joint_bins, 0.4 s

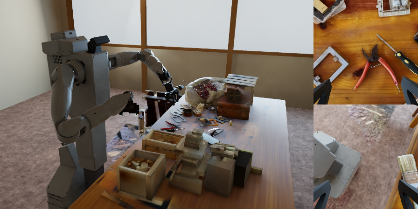R joints -44 -45 61 126 -12 -40 71, 329 30 153, -30 57 -77, 88 47 0, 89. L joints 95 70 -104 -117 139 33 -59, 569 289 190, 43 0 -90, 1 -100 0, 89. Torso joints -300. Base. Head 0 58. Camera 1227 -1518 871, -38 86 -34, 91 41 0

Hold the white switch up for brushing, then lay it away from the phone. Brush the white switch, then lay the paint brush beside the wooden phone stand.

128 128 128 128 128 128 128 252 128 128 128 128 128 128 128 253 128 143 131 127 128 128
